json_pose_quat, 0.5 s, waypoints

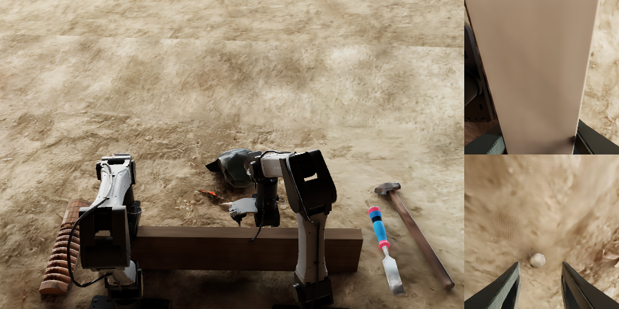R 283 -107 31, 1 0 -100, 99 17 1, 43. L 147 249 115, -2 1 -100, 100 4 -2, 40. Camera -841 -82 1266, 76 5 -65, 6 -100 0
{"right": {"position": [0.283, -0.107, 0.031], "rotation": [0.005, 0.644, 0.765, 0.003], "gripper": 0.043}, "left": {"position": [0.147, 0.249, 0.115], "rotation": [0.008, -0.693, -0.721, 0.004], "gripper": 0.040}}

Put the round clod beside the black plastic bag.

{"right": {"position": [0.281, -0.109, 0.011], "rotation": [0.000, 0.644, 0.765, -0.012]}, "left": {"gripper": 0.000}}
